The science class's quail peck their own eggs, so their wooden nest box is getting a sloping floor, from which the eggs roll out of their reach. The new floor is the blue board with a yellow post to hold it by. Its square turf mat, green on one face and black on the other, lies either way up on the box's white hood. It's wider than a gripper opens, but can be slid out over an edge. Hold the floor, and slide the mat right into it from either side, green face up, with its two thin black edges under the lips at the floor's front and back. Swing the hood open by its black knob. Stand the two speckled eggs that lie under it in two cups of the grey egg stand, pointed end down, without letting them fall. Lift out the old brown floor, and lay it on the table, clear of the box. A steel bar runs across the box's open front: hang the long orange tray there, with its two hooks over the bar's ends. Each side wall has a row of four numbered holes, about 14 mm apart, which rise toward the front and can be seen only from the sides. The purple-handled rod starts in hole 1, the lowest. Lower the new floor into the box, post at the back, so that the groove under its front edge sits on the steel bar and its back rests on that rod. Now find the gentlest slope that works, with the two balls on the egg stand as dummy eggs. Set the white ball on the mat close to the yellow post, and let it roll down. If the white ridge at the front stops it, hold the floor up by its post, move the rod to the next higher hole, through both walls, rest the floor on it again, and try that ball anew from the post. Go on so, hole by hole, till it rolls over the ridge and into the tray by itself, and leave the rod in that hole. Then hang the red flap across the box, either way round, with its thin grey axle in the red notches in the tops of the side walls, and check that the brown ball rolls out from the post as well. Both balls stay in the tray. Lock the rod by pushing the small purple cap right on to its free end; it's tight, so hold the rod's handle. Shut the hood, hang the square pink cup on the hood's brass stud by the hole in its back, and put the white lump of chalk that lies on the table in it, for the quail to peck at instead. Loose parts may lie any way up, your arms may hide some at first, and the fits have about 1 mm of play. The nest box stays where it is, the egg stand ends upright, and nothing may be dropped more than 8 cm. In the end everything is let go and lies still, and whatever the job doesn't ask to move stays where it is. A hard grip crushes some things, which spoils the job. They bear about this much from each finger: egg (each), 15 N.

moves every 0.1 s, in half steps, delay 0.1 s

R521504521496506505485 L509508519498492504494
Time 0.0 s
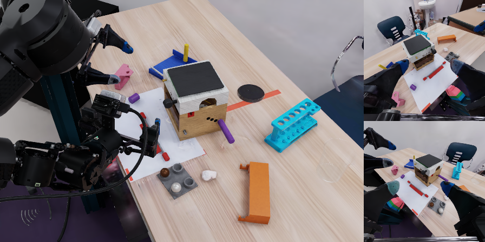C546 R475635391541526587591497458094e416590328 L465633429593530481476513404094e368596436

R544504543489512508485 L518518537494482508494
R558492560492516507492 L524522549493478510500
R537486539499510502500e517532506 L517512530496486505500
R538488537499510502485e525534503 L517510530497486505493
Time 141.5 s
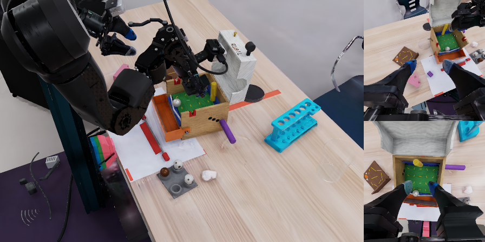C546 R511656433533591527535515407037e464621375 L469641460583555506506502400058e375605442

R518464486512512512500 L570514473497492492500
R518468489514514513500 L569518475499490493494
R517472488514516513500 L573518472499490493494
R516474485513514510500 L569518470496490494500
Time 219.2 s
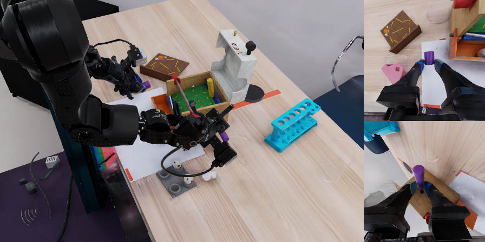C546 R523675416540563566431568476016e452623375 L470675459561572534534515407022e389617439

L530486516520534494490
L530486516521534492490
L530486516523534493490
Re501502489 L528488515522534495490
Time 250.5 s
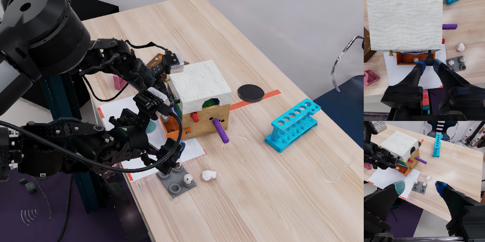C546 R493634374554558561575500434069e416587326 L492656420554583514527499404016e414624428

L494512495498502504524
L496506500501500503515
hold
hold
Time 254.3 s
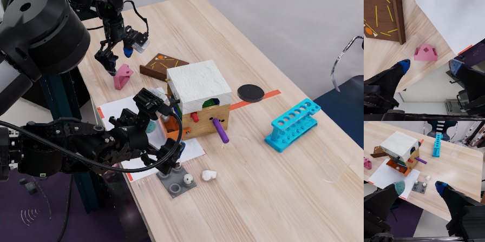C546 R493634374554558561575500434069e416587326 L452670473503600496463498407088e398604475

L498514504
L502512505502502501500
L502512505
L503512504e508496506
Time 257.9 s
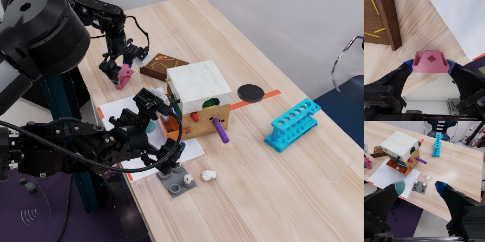C546 R493633374554557562576499435069e416587325 L451682475500600497461498408065e401607473

R499500506500472482495 L521438465494518493490
R503500504500476482495 L524450454494524493490
R503498504500482485500e530488474 L525464452493522492490
R503500504500482485500e534484470 L529464447492524489490
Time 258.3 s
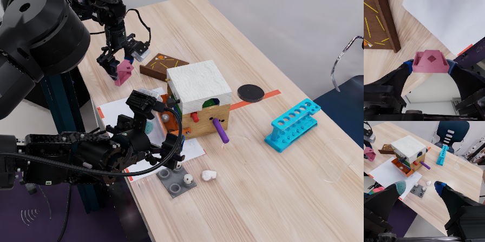C546 R492632376549550571585489449065e419587323 L453672468502600493451495413065e400605475

R495504506498478486500 L532462442492526489490
R498504504499480488500 L532462440491526491490
R500500504500480487495 L532462442489526490490e525498512
R501500507500478485495 L534460441490526489490e531494514
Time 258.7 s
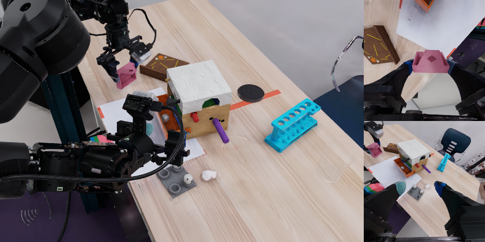C546 R492632377543545578590480461064e425585319 L458666457505599486438492422065e403606475

R499500506500480485500e535492481 L534460450494524489490
R500500504500480485500e538490480 L536458451494524489490
R497502505498478486500 L535458439490526489490
R498504504500480487500 L534460441490524489490e541496511
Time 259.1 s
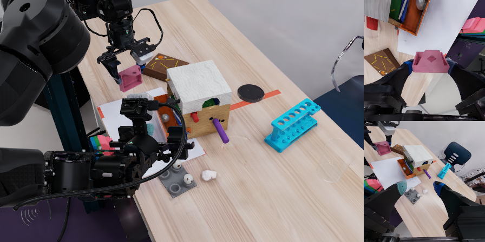C546 R492632378536540584592470475060e430584316 L463660447507598480426491434065e408606476

R502500505500480485494 L533460443490524489490e549492514
R502500505499478484494 L536456446493528488490
R502498505500480485500 L537458449493526488490
R502500505501480483500 L534458441490526489490
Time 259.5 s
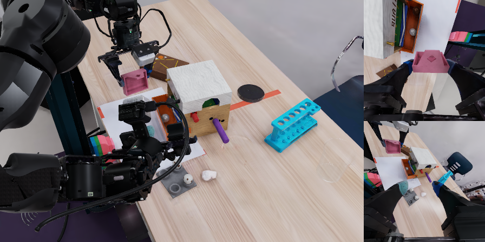C546 R491631380527537589591461489055e436585314 L468653435507596472415491448065e416607477

R502500505500478482500 L533458438490526489490e559490501
R504500506500480485500 L532460442490524489490e561482506
R504498506500480485495 L535458448493524488490
R502500505499478484495 L537456444493524488490
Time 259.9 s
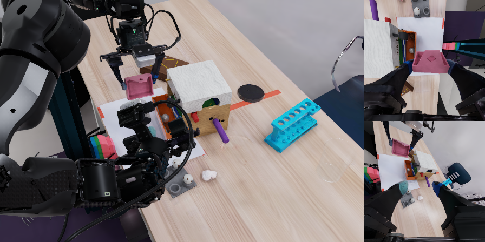C546 R491631381517534593588452501054e441585313 L472647423506593463407491463065e426606476

R502498505500480485500 L531462444492524489490
R502498505501480483500 L529462443492526489490e562476494
R502500505500478482500 L530460441492526489490e567466494
R502500505499480484500 L534460452494524489490
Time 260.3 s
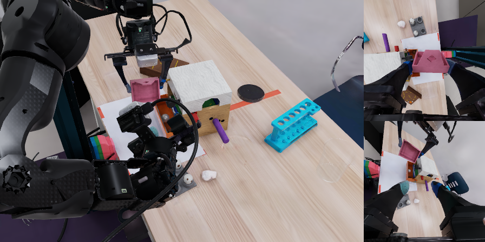C546 R490631382507532595581443514050e447586313 L477640412504590456402494480065e437605472

R502498505500480485494 L535460448493524488490
R500498504501480483494 L528462445492524489490
R503500504500482485500 L524464445491522491490e551468482
R504500502500488491500 L517476464494514495490e536466493
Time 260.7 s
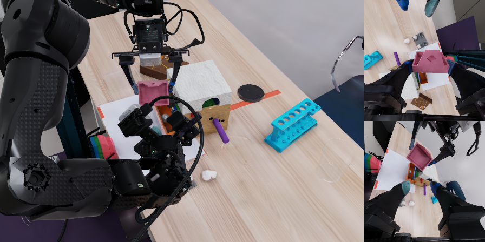C546 R490631383497531595572434524045e452586313 L482633402502587451400499495065e447601469

R503498504500482487500 L513488491501506494490
R501498507501472478500 L506494501
R503498508500470476495
R504498506500470476495
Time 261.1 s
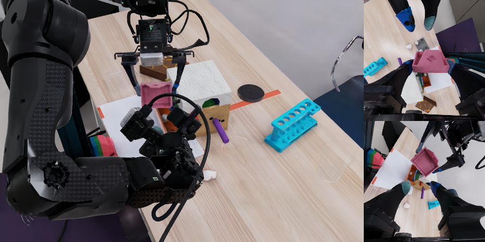C546 R489630384486531594560427533044e457586313 L484631399501586450400501499065e451598468

R501498507501470474495
R503498508501470474500
R503496508500470476500
R506496507500470476500
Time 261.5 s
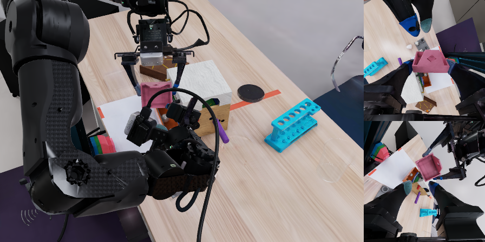C546 R488630386471534589539419544038e463588315 L484631399502586450400502499065e451598468

R506496507503470475494
R505496509503470475494
R503496508502470477494e531506514
R503496508502470477500e533500513
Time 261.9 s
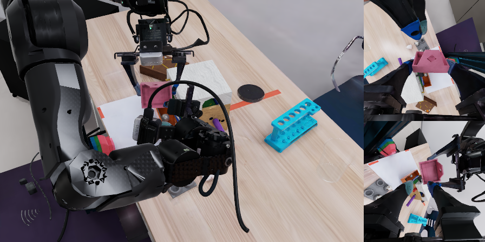C546 R488630387458539582515414549032e467592318 L484631399502586450400502500065e451598468

R501502507499480484500
R499504511500492491500
R494506513500494496500
R494506513500494496500
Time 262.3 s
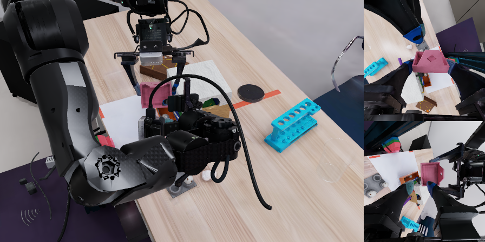C546 R488631389452543576501413550029e471592320 L484631399502586450400502500065e451598468

R494502513502496496500e513492501
R496502509e512486499
hold
hold
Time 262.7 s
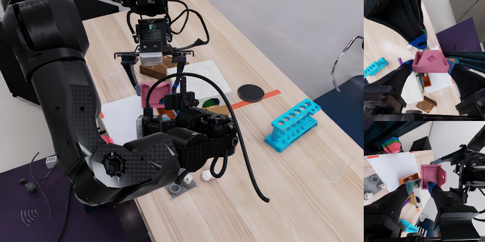C546 R486632391451544575499413550029e472592320 L484631399502586450400502500065e451598468

hold
hold
hold
hold
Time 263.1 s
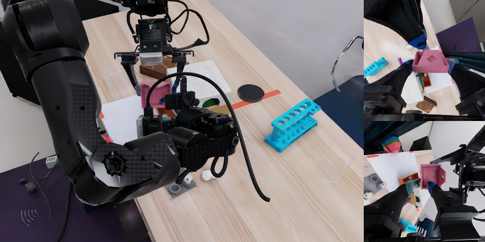C546 R487631391451544576499413550029e473592321 L484631399502586450400502500065e451598468

hold
R496504509499498497500
R491508514
R489510515
R490510513
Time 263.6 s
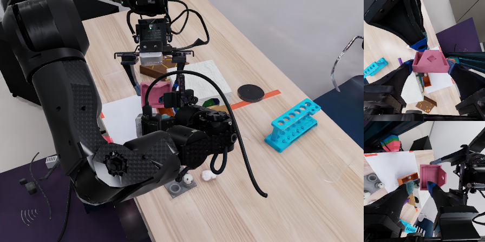C546 R486632392451544575497413549029e473592321 L484631399502586450400502500065e451598468

R491508509
R491508509
R491510509e508496502
R490510511e508496502
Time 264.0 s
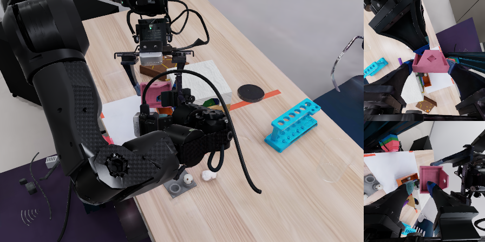C546 R484633394451544575497413549029e473593321 L484631399502586450400502500065e451598468

R495504506
R498500504501498498470
R498502499500498500470
R500502500500500500485
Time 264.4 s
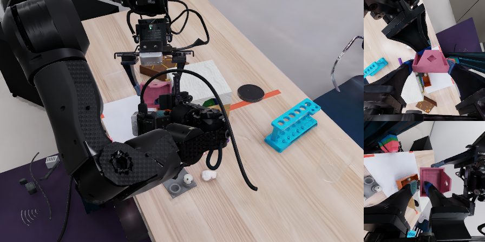C546 R484634395451545575497413550009e474593322 L484631399502586450400502500065e451598468

hold
hold
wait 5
L500500500500500500514
L500500500500500500514
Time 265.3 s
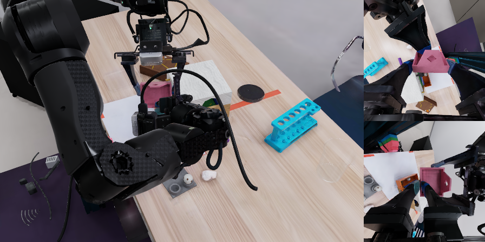C546 R484634396451545575497413549003e474593322 L484631399502586450400502500066e451598468

L498500499499500502512
L498500499
hold
hold
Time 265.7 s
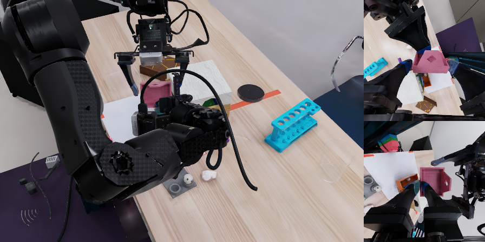C546 R484634396451544575497413549003e474593322 L484631399501586449400502500078e451597468

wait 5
L500474515
L500448529
L508450530503498495500
R495506511490508507498 L502472538502488492500
R489510524480518515498 L489488548497480492500e455482550
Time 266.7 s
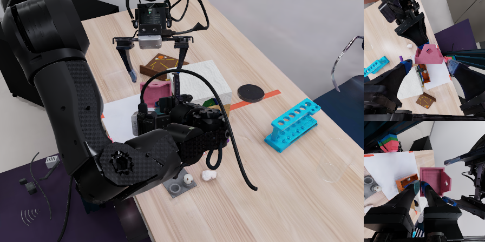C546 R484634396452545575498414551003e474593322 L483624403501586449400501499078e450594472

R482510529478522518498 L479504559494470493500e427494557
R481510531481522518498 L476520566496464494500
R481510531479520517498 L469526563493462497500
R483508532480520519498 L465528561492462498500
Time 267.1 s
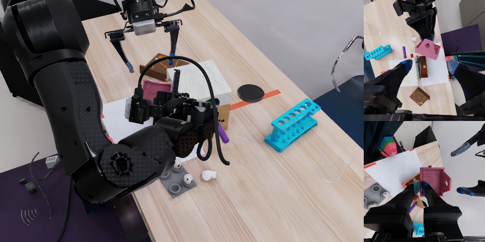C546 R482638401459553574516424563003e473594322 L480624413518583447402508479078e437592481

R482508534481522518498 L465530561492460498496
R485508533479522517498 L465530561492460498500
R481508531480520519498 L462532562492462498500
R483508532481522518498e527496513 L461532564492462498500
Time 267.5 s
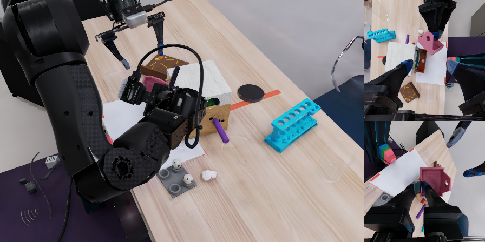C546 R479641407464561571536439571003e473598325 L476627424536578448412511454075e417591486

R485508533481522518498e550472512 L460532563493462501500
R486510525477520516498 L458534562495462502500
R492508527478520514498 L458532562494462499500
R486508529477518516498 L456534561493462501500
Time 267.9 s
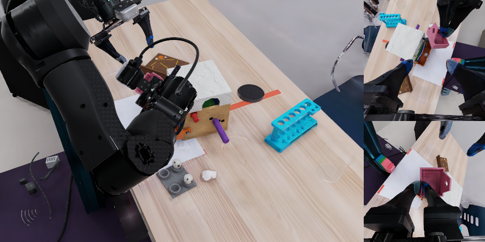C546 R477643413468567567556456570003e479597328 L472631436553571455427511432075e401581487

R486508531480518515498 L456534561495462502495
R486508531480520515498 L459532560495464502495
R484508530479520517498 L459524560493464501500
R485508533479520517498e523514541 L459518560494464499500
